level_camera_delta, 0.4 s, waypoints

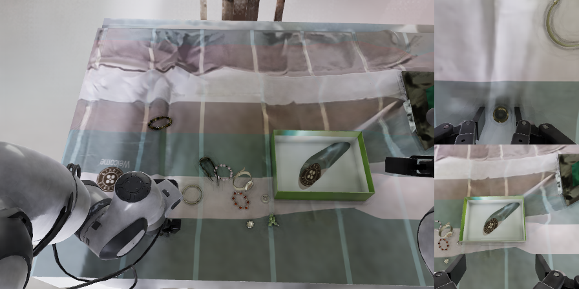R 365 568 267, 0 89 47, 100 1 -3, 88. L -164 953 238, 0 100 0, 100 0 -2, 41. Camera 964, 0 88 48, 100 0 0

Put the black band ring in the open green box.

L501497498499500500460
